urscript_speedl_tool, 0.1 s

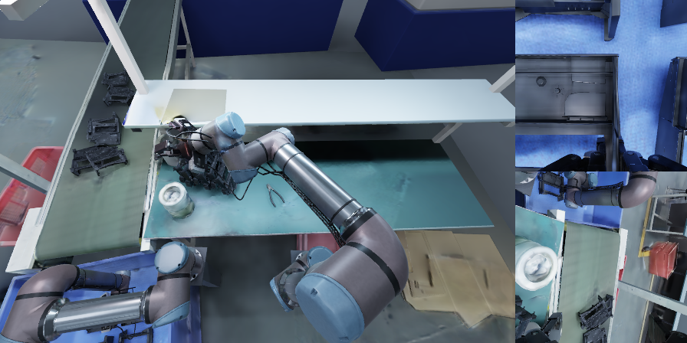R -298 593 412, -79 61 4, -60 -77 -22, 88. L -758 1476 -30, -2 99 14, -98 0 -19, 13. Camera 1032, 2 85 53, 100 -2 0

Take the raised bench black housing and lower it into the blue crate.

speedl(in_tool([0.000, 0.000, 0.000, 0.00, 0.00, 0.00]), a=5) # right
rq_move(0) # right
speedl(in_tool([0.001, 0.001, -0.004, 0.00, 0.00, 0.00]), a=5) # left
rq_move(254) # left
